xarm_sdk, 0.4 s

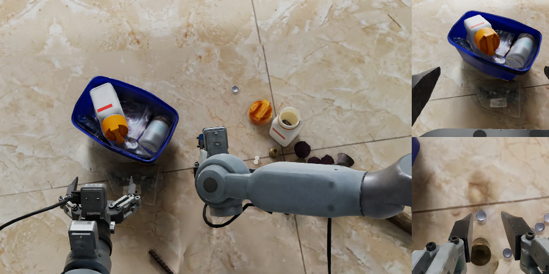R 452 -5 53, 33 -1 -94, -5 -100 -1, 32. L 423 213 213, 80 -12 -59, -14 -99 1, 101. Camera 104 67 1436, 29 -5 -96, -15 -99 0
right.set_servo_cartesian([452.4, -5.2, 53.1, -179.7, -19.2, -3.1])
right.set_gripper_position(271)
left.set_servo_cartesian([422.9, 212.8, 212.8, 179.5, -53.7, -7.8])
left.set_gripper_position(850)

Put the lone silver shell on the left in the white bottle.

right.set_servo_cartesian([450.9, 3.3, 35.9, -179.7, -19.1, -5.2])
right.set_gripper_position(265)
